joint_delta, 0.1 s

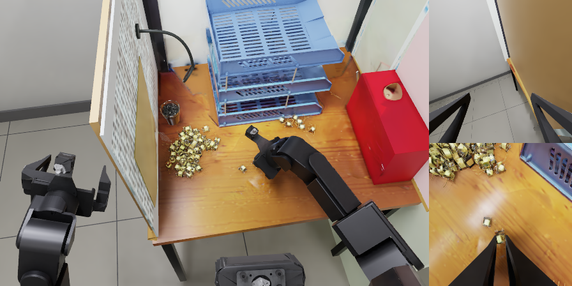R joints -29 20 34 -84 -35 18 71, 482 -98 43, 32 35 -88, 74 -67 0, 14. L joints 6 -27 20 141 30 -10 -81, 351 302 326, 93 -2 -36, -14 -95 -29, 99. Camera 30 51 931, 51 -3 -86, -6 -100 0

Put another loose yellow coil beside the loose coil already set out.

R507518513506496505483486
